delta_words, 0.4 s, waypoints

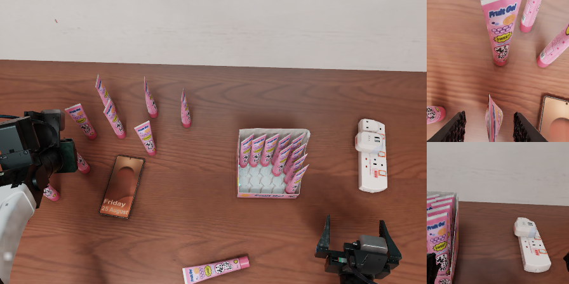R 270 682 157, 16 6 99, 98 -15 -15, 96. L -346 730 347, -4 76 65, 100 1 5, 33. Camera 878, 0 90 44, 100 0 0

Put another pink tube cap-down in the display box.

R right 0 tipaway 0 L away 1 tipaway 0 close 33
